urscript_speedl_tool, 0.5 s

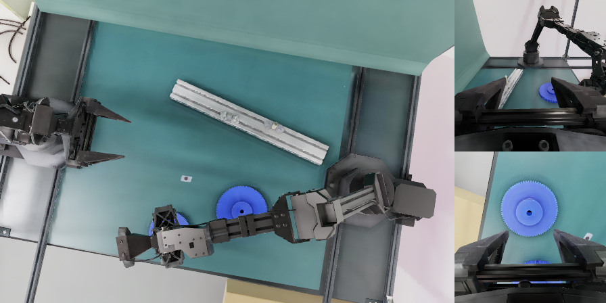R -162 1021 -118, -12 99 -3, -21 1 98, 72. L -245 807 116, 99 3 -16, -16 -1 -99, 73. Camera 1115, 0 99 11, 100 0 0

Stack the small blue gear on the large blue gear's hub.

speedl(in_tool([0.006, 0.000, 0.045, 0.01, 0.01, 0.00]), a=5) # right
rq_move(0) # right
speedl(in_tool([0.000, 0.000, 0.000, 0.00, 0.00, 0.00]), a=5) # left
rq_move(2) # left
